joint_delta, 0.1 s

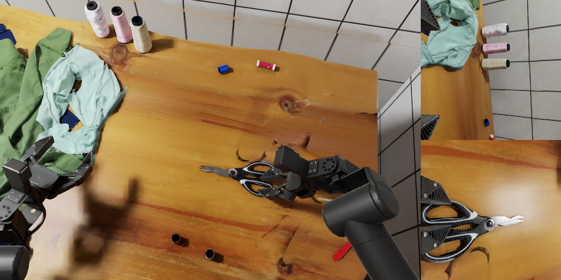R joints -26 -46 31 -107 0 40 71, 459 -159 31, 7 57 -82, 99 -14 -1, 33. L joints 20 20 22 -128 19 32 -23, 480 337 125, 94 -24 -26, -25 -97 -3, 108. Camera 150 -49 949, 41 5 -91, 12 -99 0

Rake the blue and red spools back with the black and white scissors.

R454527527560514470519511
